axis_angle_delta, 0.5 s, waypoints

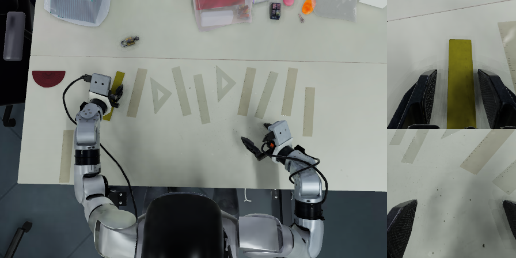R 232 -202 46, 60 52 -61, 46 -85 -27, 84. L 391 221 12, 74 -23 -63, -29 -96 1, 41. Camera 135 -2 857, 14 -2 -99, -2 -100 2

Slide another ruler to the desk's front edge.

right position: 0.0 0.0 0.0
left position: -0.2 -0.3 -0.8; rotation: 0.11 0.64 -0.76 0.7; gripper: 2.1
